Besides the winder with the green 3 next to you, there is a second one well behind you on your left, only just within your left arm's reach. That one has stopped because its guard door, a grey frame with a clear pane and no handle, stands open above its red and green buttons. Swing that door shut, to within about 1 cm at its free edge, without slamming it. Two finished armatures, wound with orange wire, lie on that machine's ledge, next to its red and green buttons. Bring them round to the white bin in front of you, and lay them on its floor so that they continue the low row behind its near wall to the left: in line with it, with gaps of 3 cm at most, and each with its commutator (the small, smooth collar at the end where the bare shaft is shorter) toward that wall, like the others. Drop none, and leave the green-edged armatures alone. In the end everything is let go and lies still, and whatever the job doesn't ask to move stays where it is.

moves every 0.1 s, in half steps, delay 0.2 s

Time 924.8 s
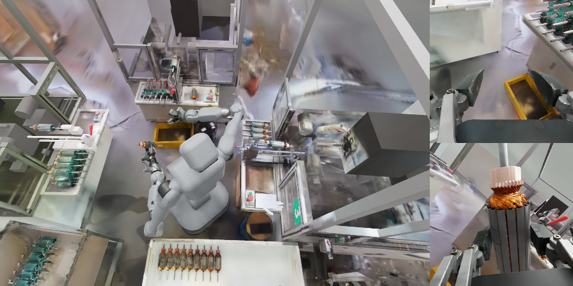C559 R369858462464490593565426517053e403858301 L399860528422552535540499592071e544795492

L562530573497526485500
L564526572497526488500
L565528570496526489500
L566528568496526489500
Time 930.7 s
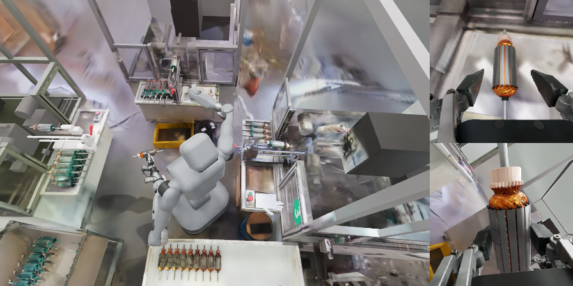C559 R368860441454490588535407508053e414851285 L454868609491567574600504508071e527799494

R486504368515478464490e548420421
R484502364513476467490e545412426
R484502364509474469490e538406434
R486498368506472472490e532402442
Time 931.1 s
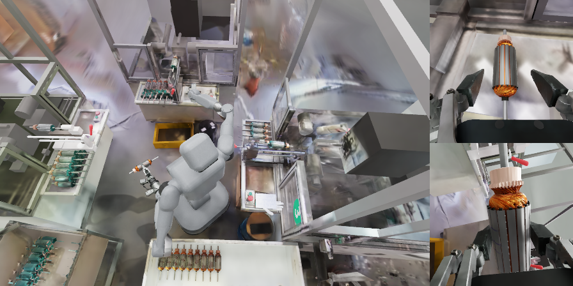C559 R362861414436494577507400498053e424838270 L454868609491567574600504508071e527799494

R490498376505474476490e525402451
R495496385504476478490e519404459
R498498395502476481490e513408467
R500496409499480484490e507418475
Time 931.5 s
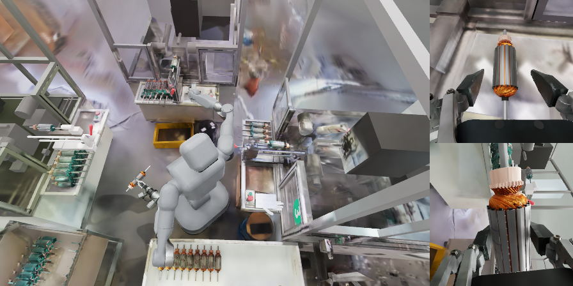C559 R356862386420505560488401492053e431821259 L454868609491567574600504508071e527799494

R503494427497484488490e503426482
R504494442497488490490e500440487
R506494462500492493490e498456493
R506494479e496472495
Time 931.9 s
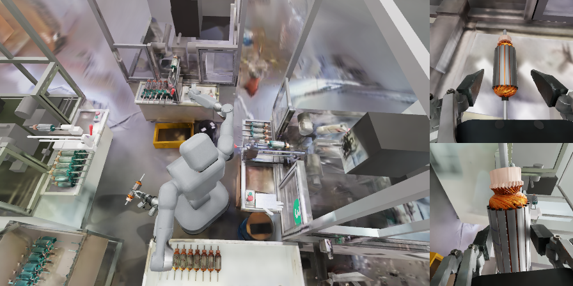C559 R354862366412515545479403491053e433806255 L454868609491567574600504508071e527799494

R507494498e497486498
R505496506
R504496508
R504496508
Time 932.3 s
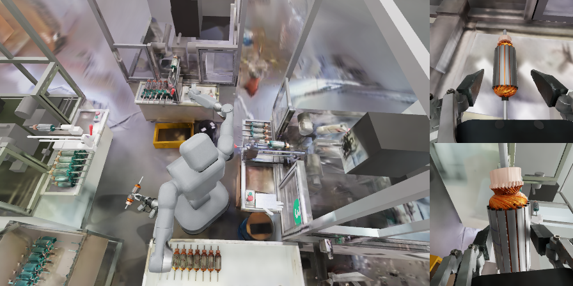C559 R354862361411518542477403491053e433801254 L454868609491567574600504508071e527799494

R504496508
R504496508
R504496505
R502498504
hold
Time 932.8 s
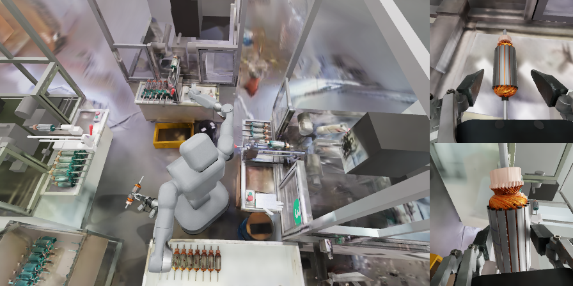C559 R355862362411517543476403490053e433800254 L454868609491567574600504508071e527799494

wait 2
R504502498497500500490e503498500
R513506487493500500490e511488499
R526516472487500500490e524472495
R539524456481502498490e535454494
R552530442474502498490e544434496
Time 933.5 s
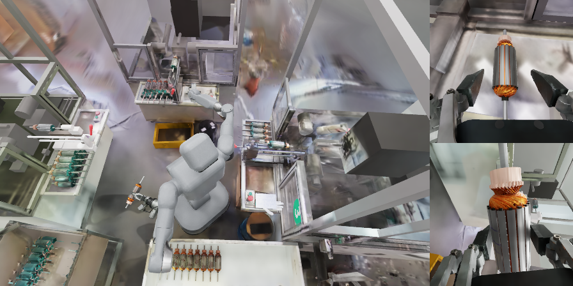C559 R357861361411517543478403493053e434798253 L454868609491567574600504508071e527799494

R562534429467504497490e550418498
R574532423462506496490e552402505
R583530415458508495490e550386513
R592524410454510495490e549372525
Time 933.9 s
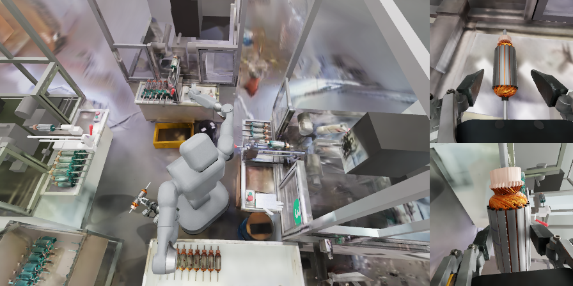C559 R368865352413523544480403511053e442785253 L454868609491567574600504508071e527799494

R600520406449514494490e544360539
R604514404446516491490e535354552
R609506405445518490490e525350570
R610500406444520487490e515350585
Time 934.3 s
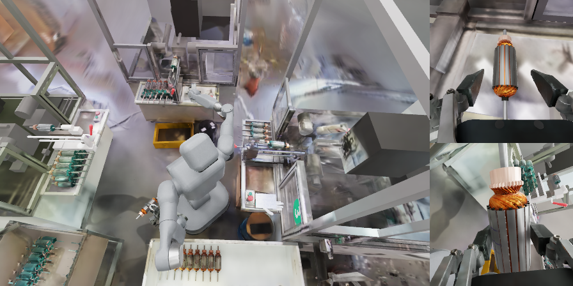C559 R386867338419537545483411543053e451760259 L454868609491567574600504508071e527799494

R614492408444524485490e504354599
R614488408443524482490e492362612
R611482411446524481490e484378619
R604476414447524480490e478394624
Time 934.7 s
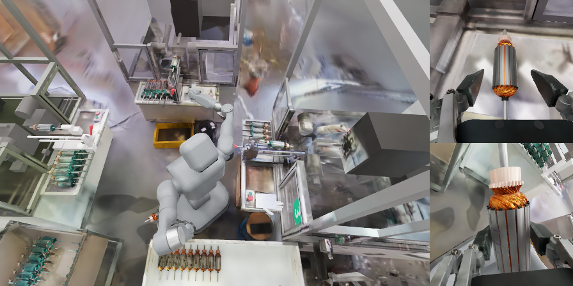C559 R409864326432558545491433573053e453732275 L454868609491567574600504508071e527799494

R599472417451524478490e472408628
R591470421454522477490e471424624
R580468428459520481490e471442614
R568468434463516482490e472458599
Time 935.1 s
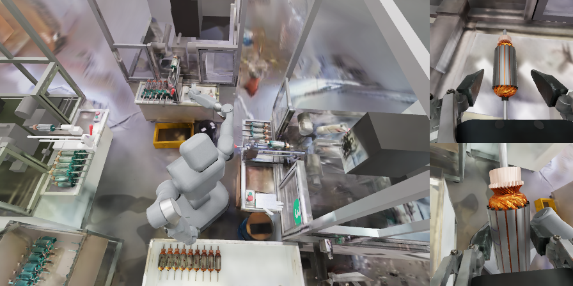C559 R430859316451578538503458591053e449713298 L454868609491567574600504508071e527799494

R556472440468512486490e474470583
R540478448476508489490e481480564
R520484457484502495490e491488538
R508492463488498499490e494494521
